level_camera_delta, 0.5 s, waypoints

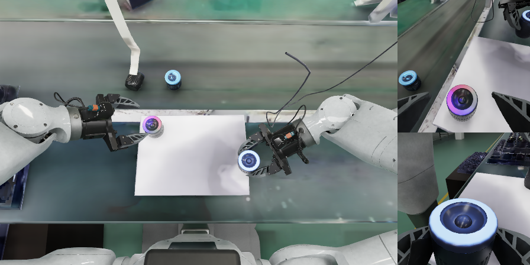R 137 664 96, -79 47 -39, -39 10 91, 57. L -159 618 206, 72 64 26, 34 1 -94, 78. Camera 847, 0 96 27, 100 0 0

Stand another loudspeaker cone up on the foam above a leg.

R460470470502488520459 L500500500499500500501
